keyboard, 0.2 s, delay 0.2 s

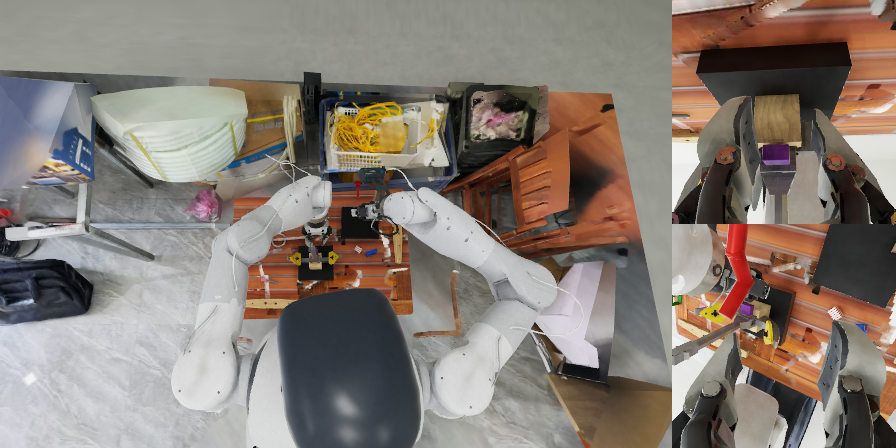R 80 1046 369, -44 86 26, 89 39 23, 55. L -59 1251 334, 0 94 -34, 100 -1 0, 36. Camera 1325, 0 95 30, 100 0 0

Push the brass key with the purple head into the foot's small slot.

-
